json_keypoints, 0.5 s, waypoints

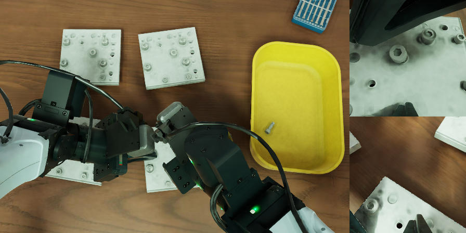R 305 -8 84, 56 45 -69, 64 -77 1, 0. L 280 38 48, -2 -80 -60, -99 -6 11, 0. Camera 142 4 712, 30 -2 -95, 0 -100 2
{"right": {"points": [238.1, -62.1, 167.1, 299.0, -0.1, 83.8, 311.7, -15.5, 84.0]}, "left": {"points": [282.2, 134.2, 120.2, 270.2, 37.5, 49.6, 290.0, 38.7, 47.4]}}

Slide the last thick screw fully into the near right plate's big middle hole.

{"right": {"points": [232.7, -66.4, 148.2, 291.1, -6.1, 61.9, 303.7, -21.6, 61.9]}, "left": {"points": [281.8, 135.8, 114.1, 270.3, 43.5, 37.7, 290.1, 45.2, 35.3]}}
